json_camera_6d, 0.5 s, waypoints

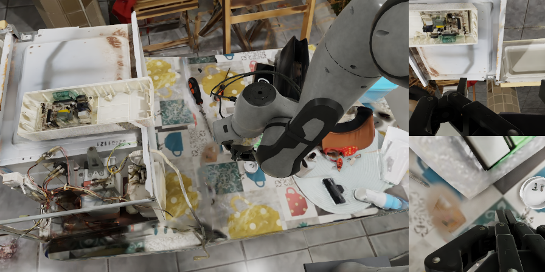R 100 64 920, -5 46 89, 81 54 -23, 6. L -429 -87 386, -6 -4 100, -100 7 -6, 89. Camera 904, 4 -45 -89
{"right": {"position": [0.100, 0.064, 0.920], "rotation": [0.584, -0.707, 0.399, 0.810, 0.540, -0.229], "gripper": 0.006}, "left": {"position": [-0.429, -0.087, 0.386], "rotation": [0.063, 0.997, 0.048, -0.996, 0.066, -0.059], "gripper": 0.089}}

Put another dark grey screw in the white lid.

{"right": {"position": [0.154, 0.083, 0.914], "rotation": [0.750, -0.573, 0.330, 0.660, 0.683, -0.314], "gripper": 0.000}, "left": {"position": [-0.429, -0.087, 0.386], "rotation": [0.063, 0.997, 0.048, -0.996, 0.066, -0.059], "gripper": 0.089}}
